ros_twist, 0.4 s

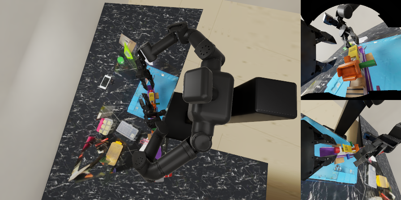R 320 -98 102, -45 60 -66, 89 27 -36, 43. L 358 -11 145, 54 -73 -42, 19 59 -79, 65. Camera 245 211 1259, 4 -19 -98, -98 -21 0

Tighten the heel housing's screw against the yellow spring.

right_twist: {linear: {x: -0.011, y: -0.004, z: 0.002}, angular: {x: 0.18, y: -0.59, z: 0.00}}
right_gripper: {position: 0.044}
left_twist: {linear: {x: 0.000, y: 0.000, z: 0.000}, angular: {x: 0.00, y: 0.00, z: 0.00}}
left_gripper: {position: 0.065}
